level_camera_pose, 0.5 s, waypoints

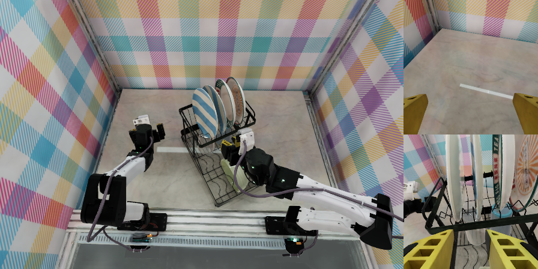R 97 669 384, -45 27 85, 89 17 42, 35. L -256 819 541, -19 44 88, 97 -4 23, 93. Camera 962, -1 85 53, 100 1 0
R524667346455527585589517542035 L436705385481544588597496523093

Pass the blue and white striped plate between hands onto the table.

R515661347468522592595514529034
